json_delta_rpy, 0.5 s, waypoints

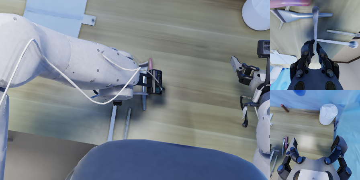R 455 -239 205, 80 14 -58, 16 -99 -2, 121. L 327 99 53, 0 2 -100, -98 -18 0, 5. Camera 188 26 1030, 16 3 -99, 18 -98 0

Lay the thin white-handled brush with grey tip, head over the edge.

{"left": {"position": {"x": -45.2, "y": 22.9, "z": 0.1}, "rotation": {"roll": 1.5, "pitch": 0.5, "yaw": -44.3}, "grip": 0.00}}
